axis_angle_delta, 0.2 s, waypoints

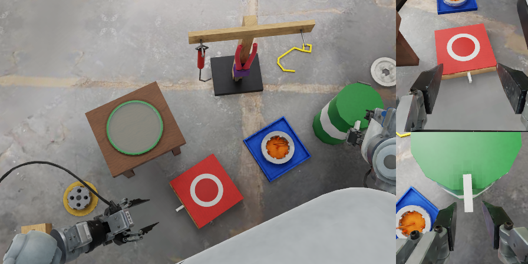R 175 -443 226, 32 -27 -91, -63 -77 0, 29. L 204 123 222, 0 -77 -64, -100 0 0, 59. Camera 123 30 1200, 22 -10 -97, -40 -92 0

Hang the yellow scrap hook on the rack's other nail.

right position: 0.2 0.0 0.2; rotation: -0.71 -0.70 -0.07 0.3; gripper: 3.0
left rotation: -0.94 0.18 0.29 0.1; gripper: 6.0
